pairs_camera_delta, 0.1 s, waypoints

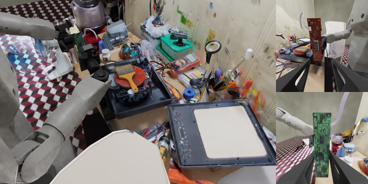R -278 -199 1030, -55 -68 49, 83 -40 38, 40. L -335 -226 1073, 56 57 -60, -83 42 -37, 61. Camera 835, 0 -67 -74

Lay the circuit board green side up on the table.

R: position x=-10 y=+6 z=+22 rotation rx=-14.1 ry=+6.9 rz=-5.6 grip=-14 | L: position x=-90 y=-21 z=-8 rotation rx=+0.3 ry=-0.2 rz=+0.9 grip=+1
